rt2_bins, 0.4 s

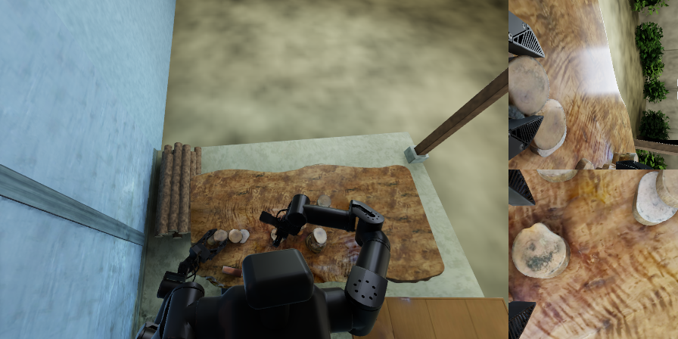R 306 -100 60, 5 8 -100, 88 -47 1, 103. L 317 198 50, 67 -66 -35, -71 -71 0, 70. Camera 68 45 1310, 44 -3 -90, -6 -100 0

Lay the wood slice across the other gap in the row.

0 128 128 96 128 128 128 0 128 128 123 128 128 128 123
